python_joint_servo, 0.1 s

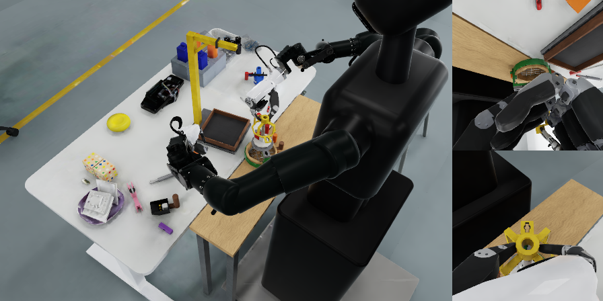R joints 48 -21 32 78 -99 28 21, 320 5 199, -61 52 -60, 64 77 2, 25, tips -15 121 192, -16 173 200, -26 128 150, -48 134 143, -69 139 137. L joints -51 44 -18 -66 97 -5 -31, 421 196 158, -35 -62 -70, 80 -59 11, 21, tips 57 134 191, 60 178 201, 60 135 146, 80 139 136, 101 145 128. Camera -145 775 1143, 40 -48 -78, -77 -64 0
right.servo_j([0.836, -0.373, 0.562, 1.356, -1.724, 0.495, 0.364])
right.gripper.move(0.025)
right.move_thumb(-0.015, 0.121, 0.192)
right.move_index(-0.016, 0.173, 0.200)
right.move_middle(-0.026, 0.128, 0.150)
right.move_ring(-0.048, 0.134, 0.143)
right.move_little(-0.069, 0.139, 0.137)
left.servo_j([-0.887, 0.768, -0.306, -1.154, 1.695, -0.091, -0.543])
left.gripper.move(0.021)
left.move_thumb(0.057, 0.134, 0.191)
left.move_index(0.060, 0.178, 0.201)
left.move_middle(0.060, 0.135, 0.146)
left.move_ring(0.080, 0.139, 0.136)
left.move_little(0.101, 0.145, 0.128)

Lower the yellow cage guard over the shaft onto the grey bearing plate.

right.servo_j([0.833, -0.368, 0.557, 1.345, -1.732, 0.487, 0.373])
right.gripper.move(0.000)
left.gripper.move(0.024)
